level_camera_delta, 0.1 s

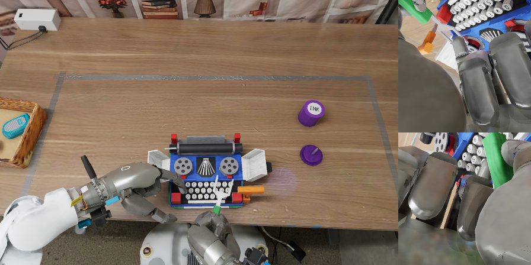R 34 692 116, 25 46 85, 96 1 -28, 14, tips -57 -151 228, -56 -174 229, -30 -138 134, -6 -138 134, 8 -149 123. L -60 647 134, 56 75 -35, 25 25 93, 58, tips -72 131 223, -72 202 224, -35 150 122, -17 156 123, 5 158 114. Camera 778, -1 90 44, 100 1 0

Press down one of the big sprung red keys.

R500500500500500500486t500500500 L500500500500500500499t500500500i500500500l500500500
